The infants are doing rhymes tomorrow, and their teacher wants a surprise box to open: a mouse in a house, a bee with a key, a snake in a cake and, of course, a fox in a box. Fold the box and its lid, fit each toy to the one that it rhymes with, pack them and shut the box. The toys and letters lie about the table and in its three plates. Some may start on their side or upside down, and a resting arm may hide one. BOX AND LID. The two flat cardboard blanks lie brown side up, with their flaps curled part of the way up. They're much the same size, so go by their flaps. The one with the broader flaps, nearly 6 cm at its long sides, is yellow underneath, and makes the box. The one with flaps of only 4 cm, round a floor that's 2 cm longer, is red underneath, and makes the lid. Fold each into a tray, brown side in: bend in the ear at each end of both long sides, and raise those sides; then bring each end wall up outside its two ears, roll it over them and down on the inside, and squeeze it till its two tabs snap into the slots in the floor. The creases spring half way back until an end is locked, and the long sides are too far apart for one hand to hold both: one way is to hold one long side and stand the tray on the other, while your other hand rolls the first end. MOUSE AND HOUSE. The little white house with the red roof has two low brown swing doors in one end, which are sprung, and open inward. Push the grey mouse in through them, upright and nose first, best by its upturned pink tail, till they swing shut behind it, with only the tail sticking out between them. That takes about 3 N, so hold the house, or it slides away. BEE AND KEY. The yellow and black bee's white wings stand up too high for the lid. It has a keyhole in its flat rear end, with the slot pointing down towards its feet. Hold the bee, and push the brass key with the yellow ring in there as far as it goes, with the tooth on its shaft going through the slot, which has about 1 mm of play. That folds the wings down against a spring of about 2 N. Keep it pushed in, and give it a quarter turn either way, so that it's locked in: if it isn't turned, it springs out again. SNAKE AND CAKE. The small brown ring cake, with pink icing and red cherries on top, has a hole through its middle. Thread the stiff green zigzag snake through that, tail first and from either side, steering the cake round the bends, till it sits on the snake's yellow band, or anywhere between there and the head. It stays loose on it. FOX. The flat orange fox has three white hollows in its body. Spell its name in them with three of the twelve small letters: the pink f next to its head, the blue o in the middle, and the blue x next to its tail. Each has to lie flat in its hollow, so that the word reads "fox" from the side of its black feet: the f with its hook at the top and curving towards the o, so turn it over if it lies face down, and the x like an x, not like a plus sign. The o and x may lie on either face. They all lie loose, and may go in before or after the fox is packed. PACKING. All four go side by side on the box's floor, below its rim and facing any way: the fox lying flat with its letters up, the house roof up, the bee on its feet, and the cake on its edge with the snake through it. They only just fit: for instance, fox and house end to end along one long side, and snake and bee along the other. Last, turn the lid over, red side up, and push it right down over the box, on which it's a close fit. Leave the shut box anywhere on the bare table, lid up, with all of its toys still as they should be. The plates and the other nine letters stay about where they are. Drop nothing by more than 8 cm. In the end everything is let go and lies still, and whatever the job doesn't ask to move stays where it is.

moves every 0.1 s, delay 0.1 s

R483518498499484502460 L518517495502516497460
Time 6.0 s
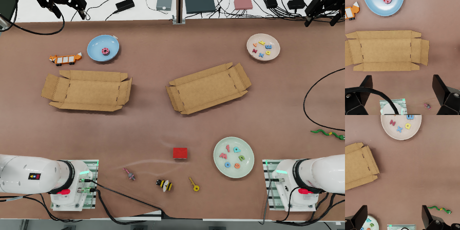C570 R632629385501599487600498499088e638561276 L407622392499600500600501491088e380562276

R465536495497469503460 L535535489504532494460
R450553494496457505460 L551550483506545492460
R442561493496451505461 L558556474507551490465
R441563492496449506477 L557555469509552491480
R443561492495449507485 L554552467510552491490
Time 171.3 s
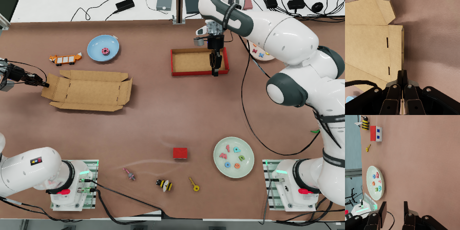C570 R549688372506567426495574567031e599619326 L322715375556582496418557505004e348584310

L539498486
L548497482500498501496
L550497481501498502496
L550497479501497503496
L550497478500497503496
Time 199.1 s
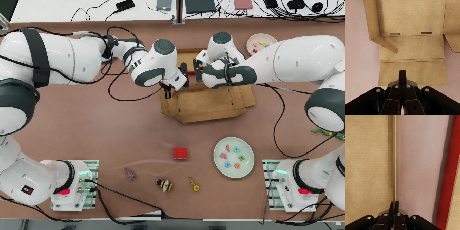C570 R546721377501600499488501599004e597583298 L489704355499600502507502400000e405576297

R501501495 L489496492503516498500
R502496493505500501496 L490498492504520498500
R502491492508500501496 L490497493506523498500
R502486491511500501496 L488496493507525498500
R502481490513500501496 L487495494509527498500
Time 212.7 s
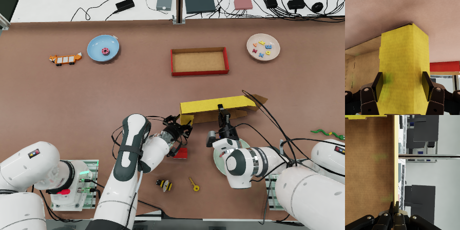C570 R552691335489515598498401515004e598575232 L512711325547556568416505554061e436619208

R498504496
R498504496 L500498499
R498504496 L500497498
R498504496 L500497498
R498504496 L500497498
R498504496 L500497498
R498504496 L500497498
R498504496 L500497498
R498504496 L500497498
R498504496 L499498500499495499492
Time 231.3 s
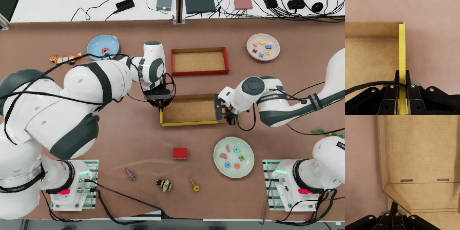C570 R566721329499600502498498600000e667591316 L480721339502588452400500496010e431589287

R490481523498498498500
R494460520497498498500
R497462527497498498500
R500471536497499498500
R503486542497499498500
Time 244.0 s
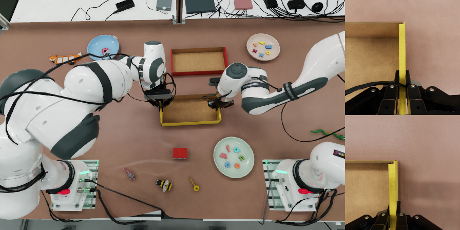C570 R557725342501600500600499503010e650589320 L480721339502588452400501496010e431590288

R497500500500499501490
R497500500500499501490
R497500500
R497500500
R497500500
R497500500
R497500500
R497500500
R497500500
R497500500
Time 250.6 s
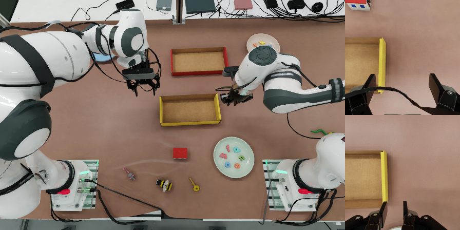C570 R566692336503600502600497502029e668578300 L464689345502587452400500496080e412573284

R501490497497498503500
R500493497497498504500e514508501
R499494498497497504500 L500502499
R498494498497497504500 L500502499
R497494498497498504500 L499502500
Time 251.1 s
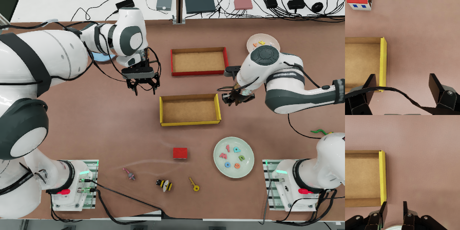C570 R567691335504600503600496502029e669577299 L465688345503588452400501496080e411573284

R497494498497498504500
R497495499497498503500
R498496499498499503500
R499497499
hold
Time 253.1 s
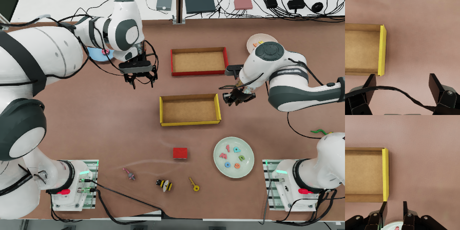C570 R566689334500600500600500504029e673579300 L462682355504592460400500491080e410572283

L485426548516486496500e468481483
L479420551517483495500e463481484
R498500501 L472417552516481494500e459482485
R498500501 L464416553515478492500e454483488
L456417554514477491500e450485492
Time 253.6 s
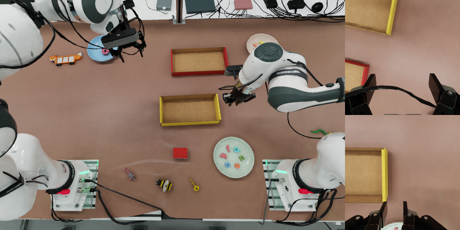C570 R567690334501600500600499505029e672579299 L453655377513598484404508472080e399566278

L447422554512475490500e446488496
L439431553510473489500e443491501
L430442552508472488500e441495505
L421456553505471487500e440499510
L415472552503470488500e438504517
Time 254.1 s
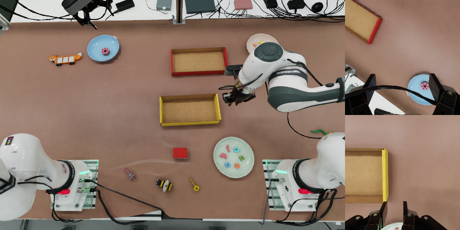C570 R566689335501600500600499504029e672579299 L429629399526596507421525445080e384562278

L410492555500468489500e435509526
L399511561497463490500e429516536
L415514554497468490500e432516536
L398534562494464490500e423523546
L414534555494469491500e424522545
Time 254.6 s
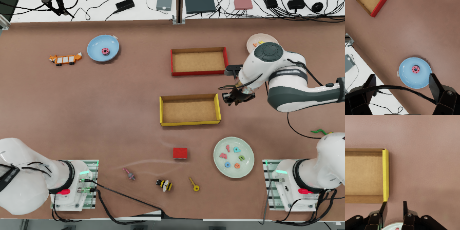C570 R566689335500600501600500504029e672579299 L409625408528595515435530430080e378562278

L405552558492467492500e415529553
L403568556490467493500e408535557
L411580550489469496500e404540557
L426585543489472500500e402542551
L437586536489474503500e400543544
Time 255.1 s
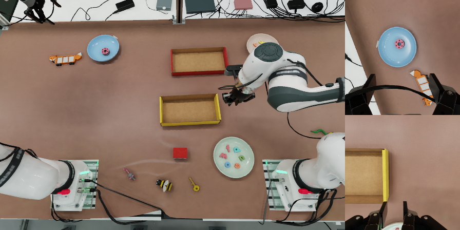C570 R566690335500600500600500504029e672579300 L372644422527595516467525409080e376567293

L443584529490477505500e398542536
L444579522491479507500e395540528
L447573516491481508500e393536520
L451565512492483509500e392531512
L457557510494486509500e391526506
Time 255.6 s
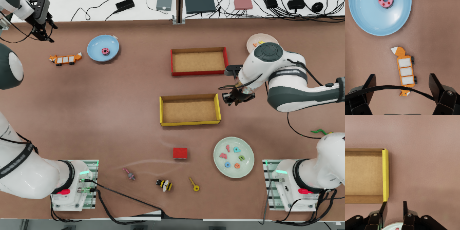C570 R566690335500600500600500504029e672579300 L344680427512599506496507400080e379582314

L463548509496488508500e390519499
L470538508497490507500e390513493
L477527508498492505500e389506488
L485516509499494503500e389499483
L492508510500496501500e388494478
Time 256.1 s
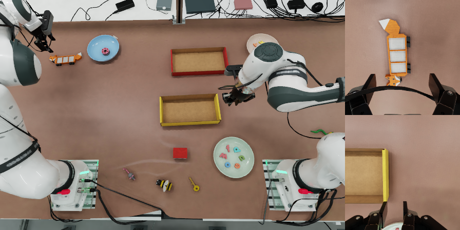C570 R566690335500600500600500504029e672579300 L330697426500600499507499400080e380592323

L497503510501497500500e388490475
L500501509501497499500e388487473
L502500509501497499500e388486473
L502501508501498499500e388486473
L502501508e388486473
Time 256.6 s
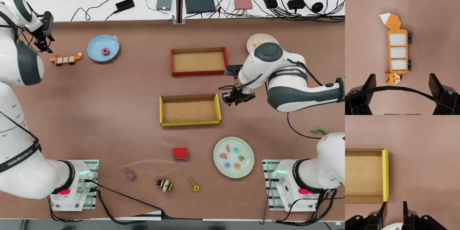C570 R566690335500600500600500504029e672579300 L329698426499600499508499400080e380594324

L502502506e387486472
L501502504e387485472
L501502502e387483471
Le387481469
Le387480468
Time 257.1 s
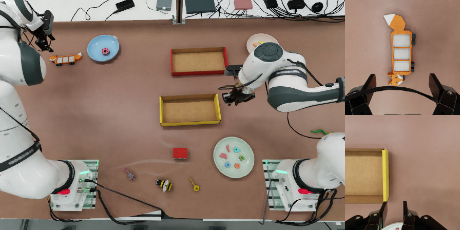C570 R566690335500600500600500504029e672579300 L329698428499600500510500400080e380595325

L501498499e387478467
L500498498e387478467
L500499498e387478467
L501499498e387478467
L501499499e387478467
L501499499e387478467
L501499499e387478467
R499498498e501500499
R497493494500500501500e502497494
R493486487500500503500e502493487
R489478477500500505500e503487477
R488474467499500506500e503482465
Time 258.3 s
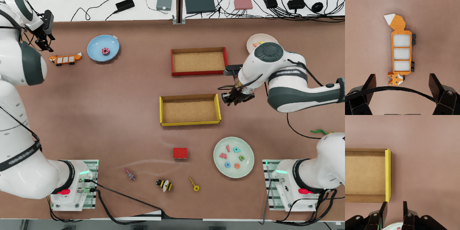C570 R564688334498600501600502505029e672578298 L329698428499600500510500400080e380596325

R491475458500501505500e502477455
R495482453500501504500e497473446
R498492450e490470440
R501503449501501499500e482468437
R505515450501501497500e475469437
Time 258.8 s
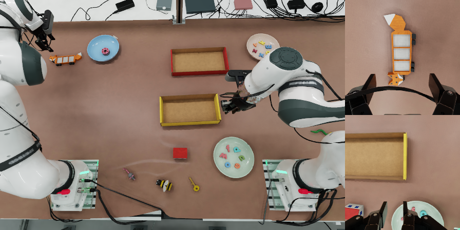C570 R557676318488599501599512504029e674573286 L329698428499600500510500400080e380596325

R509527453500502495500e470472439
R513537456499503494500e466475443
R518543461498504493500e464479448
R521547466498505493500e463483454
R524548471498505492500e464486461
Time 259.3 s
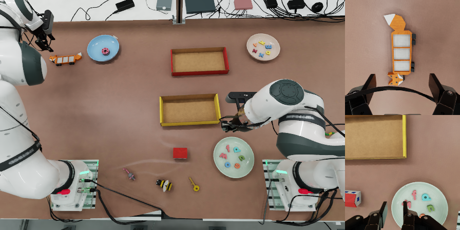C570 R557681300491600502600509501029e667565266 L329698428499600500510500400080e380596325

R526547476498505492500e466489468
R525542481497505493500e469492475
R523536486497504494500e474494481
R518528492497503496500e479496487
R514520496497502497500e485497493
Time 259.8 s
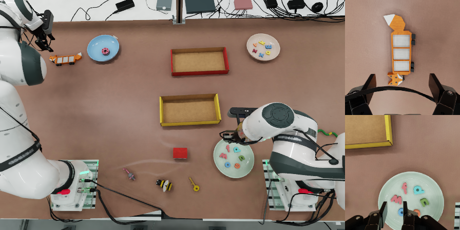C570 R563693291498600502600503496029e658562256 L329698428500600500510500401080e380596325

R511515498497502498500
R509512498497502498500
R508512498497501498500
R508512497497501498500
R508512497497501498500
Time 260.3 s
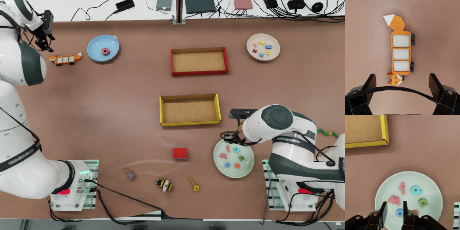C570 R564695291499600502600501495029e657561254 L329698428500600500510500401080e380595325

R507511498498501499500
R505508500
R502504500
hold
hold
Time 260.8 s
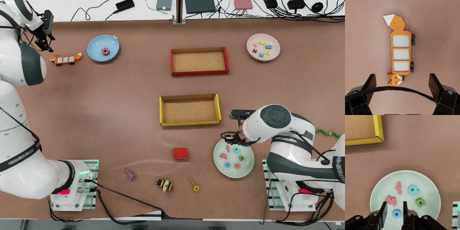C570 R567698290500600500600500494029e654561254 L329698428500600500510500401080e380595325

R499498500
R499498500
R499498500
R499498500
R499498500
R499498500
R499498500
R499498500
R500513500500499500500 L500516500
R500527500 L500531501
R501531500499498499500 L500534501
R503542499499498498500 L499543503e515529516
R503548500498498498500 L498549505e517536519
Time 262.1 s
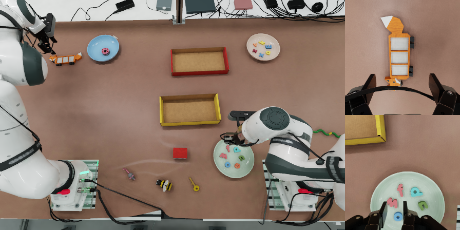C570 R566702291498600501600502495029e650560256 L330703427502600500511500401080e381597326

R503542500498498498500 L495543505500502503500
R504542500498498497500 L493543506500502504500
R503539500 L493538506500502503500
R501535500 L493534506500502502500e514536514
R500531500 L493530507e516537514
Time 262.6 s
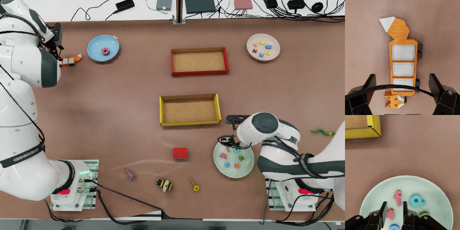C570 R566714291499600500600501498029e636559262 L331716427502600500511500401080e385604330

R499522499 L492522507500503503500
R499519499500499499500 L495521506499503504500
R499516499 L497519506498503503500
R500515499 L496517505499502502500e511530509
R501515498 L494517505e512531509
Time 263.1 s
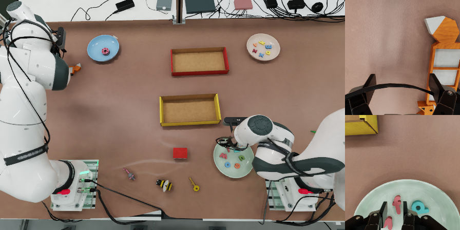C570 R566722291499600500600501498029e625561266 L331723427502600501511501401080e389611332

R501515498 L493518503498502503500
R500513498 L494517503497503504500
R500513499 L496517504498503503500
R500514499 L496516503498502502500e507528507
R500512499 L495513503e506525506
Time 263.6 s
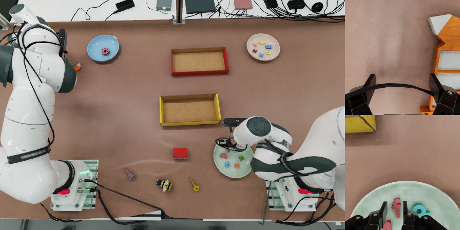C570 R566725291499600500600501498029e621562267 L331727428502600502511502401080e392616333

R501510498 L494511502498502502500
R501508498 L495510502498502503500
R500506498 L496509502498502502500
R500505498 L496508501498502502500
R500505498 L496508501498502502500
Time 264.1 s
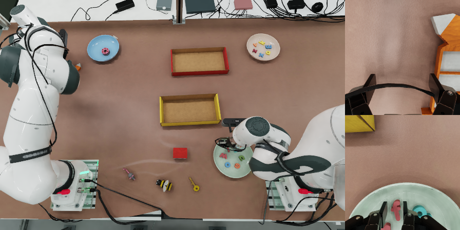C570 R566726291499600500600501498029e619562268 L331728428502600502511502401080e393618334

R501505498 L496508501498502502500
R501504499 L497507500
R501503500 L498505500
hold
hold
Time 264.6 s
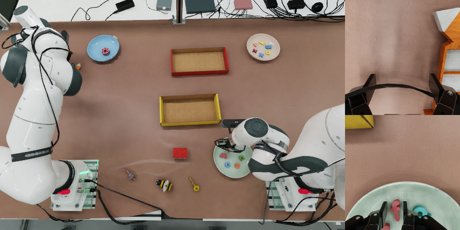C570 R566728291500600500600500499029e617563268 L330730428500600500509500400080e393622335

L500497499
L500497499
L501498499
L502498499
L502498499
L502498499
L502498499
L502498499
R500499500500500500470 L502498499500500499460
